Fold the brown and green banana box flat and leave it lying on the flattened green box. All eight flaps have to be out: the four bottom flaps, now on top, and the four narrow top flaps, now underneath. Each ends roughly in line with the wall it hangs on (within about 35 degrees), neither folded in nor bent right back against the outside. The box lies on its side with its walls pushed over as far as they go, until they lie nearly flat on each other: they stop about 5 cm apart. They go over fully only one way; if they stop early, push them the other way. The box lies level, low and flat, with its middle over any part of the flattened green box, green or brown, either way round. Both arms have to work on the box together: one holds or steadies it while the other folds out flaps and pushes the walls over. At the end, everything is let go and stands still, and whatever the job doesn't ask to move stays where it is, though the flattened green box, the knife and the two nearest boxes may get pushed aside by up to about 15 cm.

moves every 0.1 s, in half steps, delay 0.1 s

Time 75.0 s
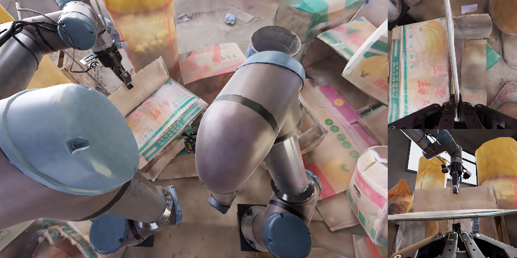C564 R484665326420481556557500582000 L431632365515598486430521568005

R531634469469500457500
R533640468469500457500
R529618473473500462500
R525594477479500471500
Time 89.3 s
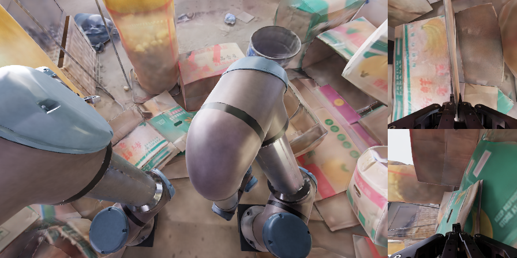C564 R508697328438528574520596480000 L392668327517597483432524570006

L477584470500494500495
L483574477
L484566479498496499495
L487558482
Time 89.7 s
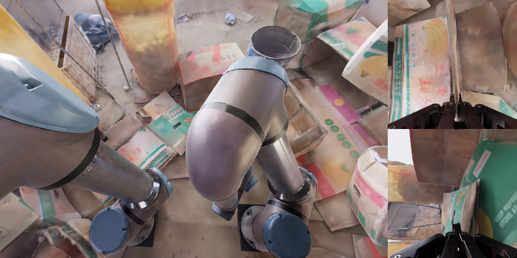C564 R508697328438528574520596480000 L389678324517597484430524568005

L488550485
L493536489
L496524492
L500514494
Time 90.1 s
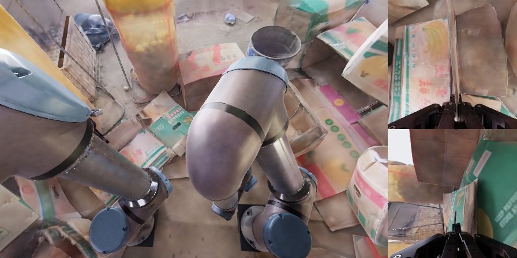C564 R508697328438528574520596480000 L387685322517597483430524567005

L501510496
L501506496
L503504497
L503502497
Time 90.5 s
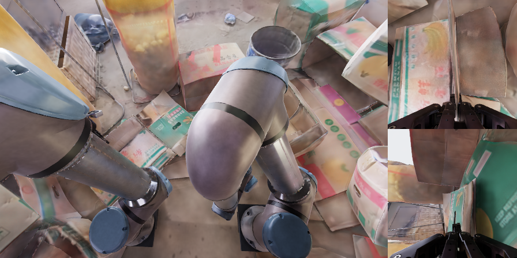C564 R508697328438528574520596480000 L387686322517597483429524567005

L505502498
L505500498
L505500498
L505500498
L505500498
L504500500
L504500500
L504500500
L504500500501500498540
L504500500501500498540
L504500500501500498540
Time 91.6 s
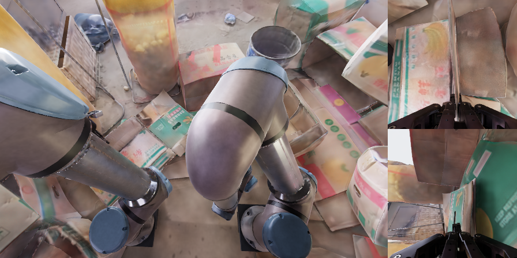C564 R508697328438528574520596480000 L387686321517597483429524567005

L504500500501500498540
L501500498500500500540
L501498498500500500528
L500498500500500500515
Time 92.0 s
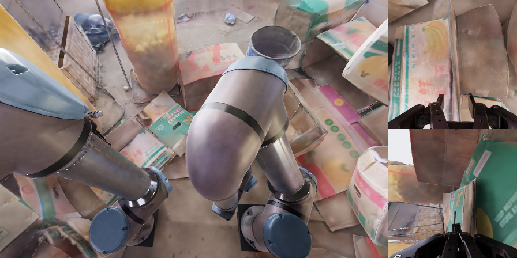C564 R508697328438528574520596480000 L388686321518597484430524567045

L498498499500500500515
L498498499500500500505
hold
hold
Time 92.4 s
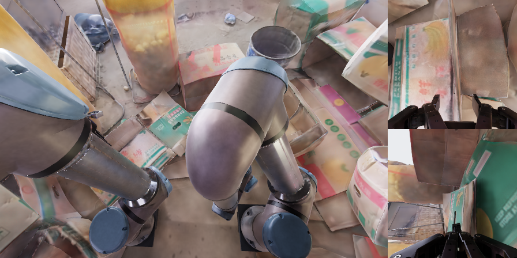C564 R508697328438528574520596480000 L388686321518597484430524567060

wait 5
L504498512501500503500
L508496524
L515490557508498507500
L524484584511498511500
L531488612515498516500
L537492629518498520500
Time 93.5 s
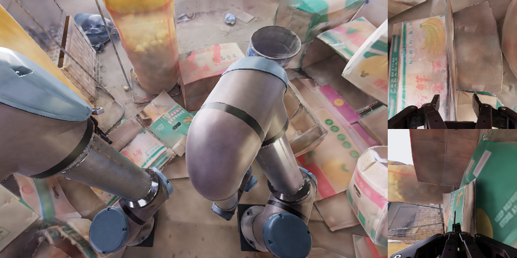C564 R508697328438528574520596480000 L389685327515598486429521567060

L538502640523500524500
L535512646526500527500
L524528641529500530500
L511542636532500533500
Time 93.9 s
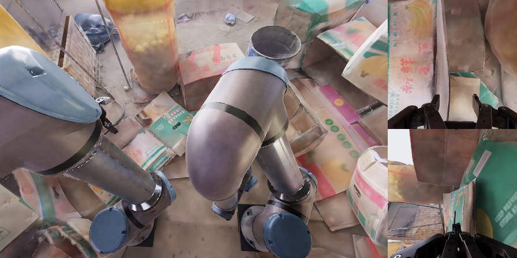C564 R508697328438528574520596480000 L392685343506600495427508568061

L496562614531500533500
L485578597529500530500
L483588568523500525500
L483594551518500520500
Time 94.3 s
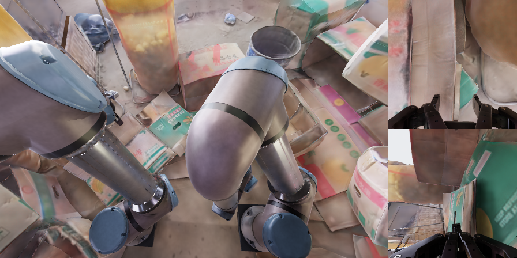C564 R508697328438528574520596480000 L392691358492599508427489568061

L486582533514500514500
L490570522509500510500
L496548511506500507500
L498530506
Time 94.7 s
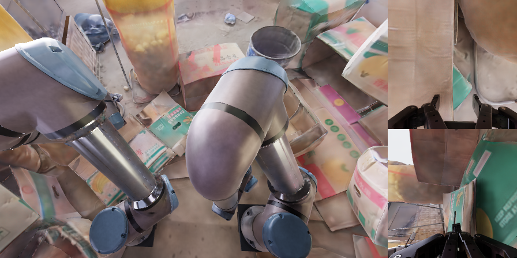C564 R508697328438528574520596480000 L390701363485598515428479566061

L502518501
L503510499
L503506499
L503506497
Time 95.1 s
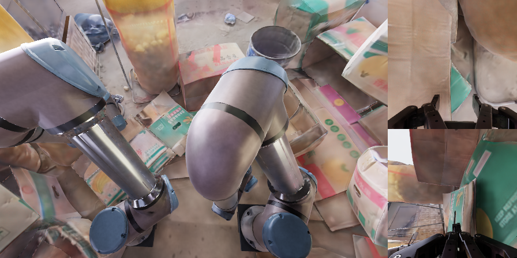C564 R508697328438528574520596480000 L389703364484597516429477566061

L503504497
L503502499
L503502499
hold
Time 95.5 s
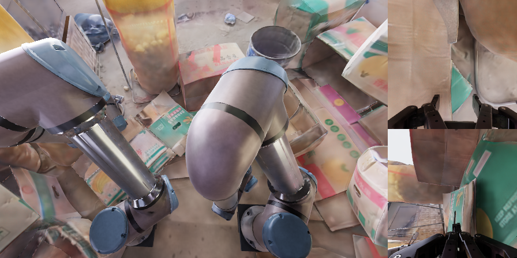C564 R508697328438528574520596480000 L390704363484597516429477566061

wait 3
R500500500500500500540 L500486500
R500500500500500500540 L503474499499500497500
R500500500500500500540 L507438498495500496500
R500500500500500500540 L512404496494500493500
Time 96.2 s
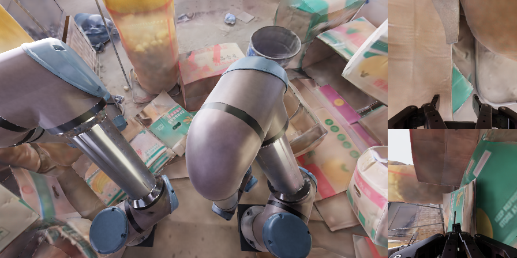C564 R508697328438528574520596480006 L390703363484598515429478566061

R500500500500500500540 L525364490491500490527
R500500500500500500540 L539334480488500487527
R500500500500500500540 L554316471487500484527
R500500500500500500540 L565306462485500484527
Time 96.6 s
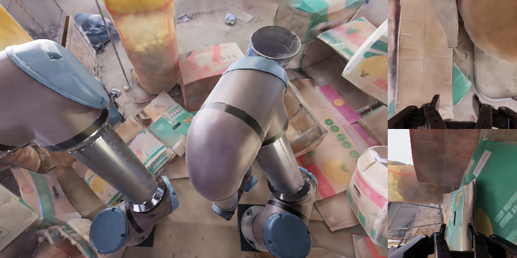C564 R508697328438528574520596480044 L393689362488599511428484567067

R500500500500500500540 L571304458485500484514
R500500500500500500528 L574306455485500484500
R500500500500500500514 L567326459487500484500
R500500500500500500507 L561346463490500488500
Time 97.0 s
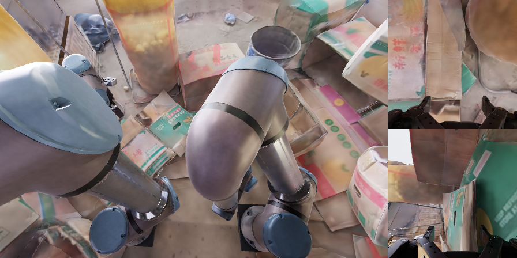C564 R508697328438528574520596480082 L401666357495600504427493568088

L547380472491500490500
L536410479494500493500
L522442487
L513464494
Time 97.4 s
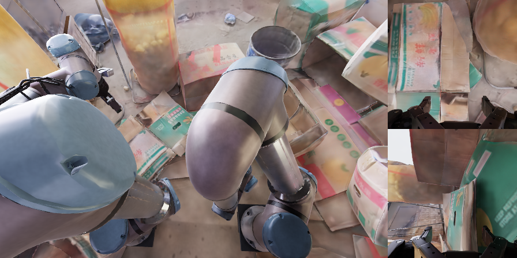C564 R508697328438528574520596480087 L407651353499600500427500568088

L507480498
L502488501
L502492501
L499494502
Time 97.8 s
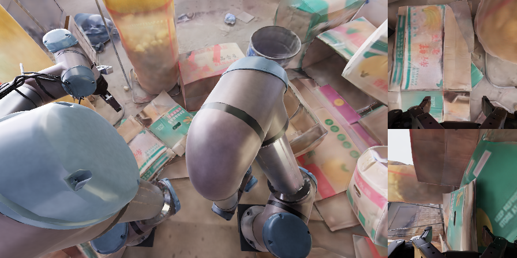C564 R508697328438528574520596480087 L408648353500600499427501568088

L499496502
hold
hold
hold
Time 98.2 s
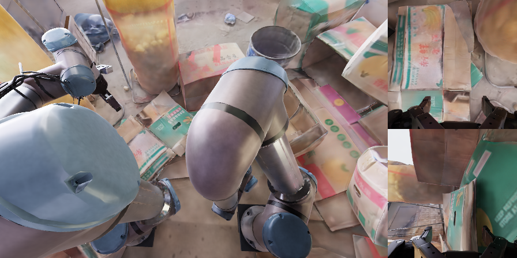C564 R508697328438528574520596480087 L408647353500600499427501568088

hold
hold
hold
hold
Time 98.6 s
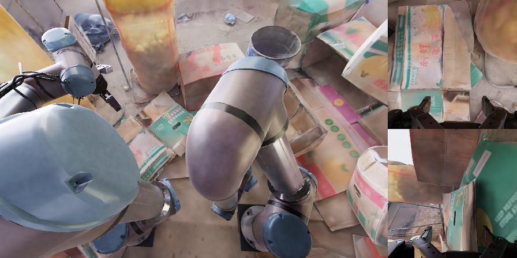C564 R508697328438528574520596480087 L408647353500600500427500568088

hold
hold
hold
hold
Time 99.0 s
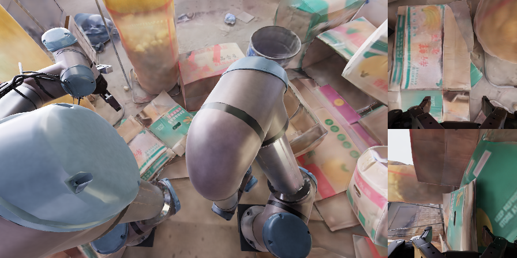C564 R508697328438528574520596480087 L408647353500600500427500568088

hold
hold
hold
hold
